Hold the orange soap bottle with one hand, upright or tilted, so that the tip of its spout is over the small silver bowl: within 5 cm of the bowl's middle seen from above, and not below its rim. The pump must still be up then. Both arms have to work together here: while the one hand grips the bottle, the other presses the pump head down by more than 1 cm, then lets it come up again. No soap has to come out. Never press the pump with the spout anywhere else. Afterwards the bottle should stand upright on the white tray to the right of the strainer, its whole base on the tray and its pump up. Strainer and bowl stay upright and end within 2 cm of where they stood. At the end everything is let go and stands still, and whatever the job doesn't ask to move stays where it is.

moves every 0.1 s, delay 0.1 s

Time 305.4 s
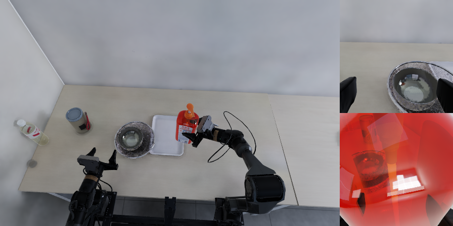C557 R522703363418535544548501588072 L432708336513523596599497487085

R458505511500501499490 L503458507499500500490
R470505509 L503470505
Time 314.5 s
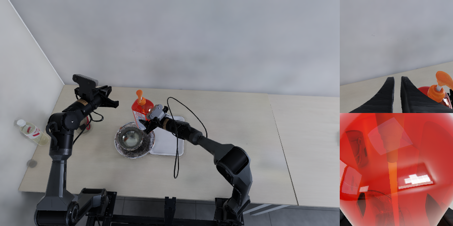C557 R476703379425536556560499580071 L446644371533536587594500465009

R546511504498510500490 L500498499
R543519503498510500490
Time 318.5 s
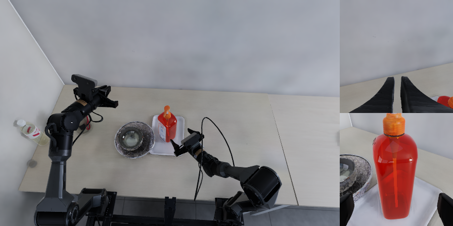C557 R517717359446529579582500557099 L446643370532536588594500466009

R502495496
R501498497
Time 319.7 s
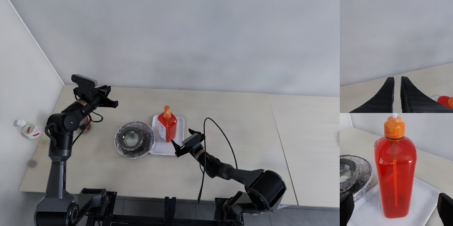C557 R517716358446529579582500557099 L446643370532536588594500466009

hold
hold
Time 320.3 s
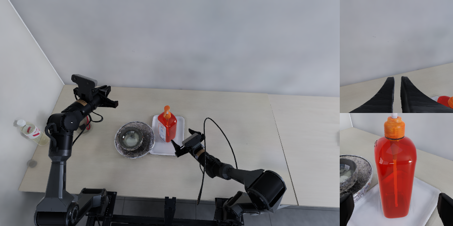C557 R517716358446529579582500557099 L446643370532536588594500466009

hold
hold
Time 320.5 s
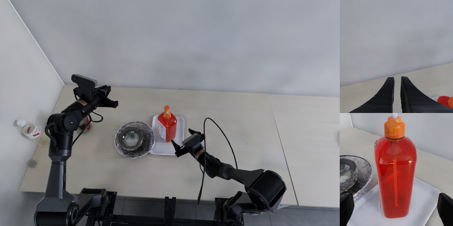C557 R517716358446529579582500557099 L446643370532536588594500466009

done
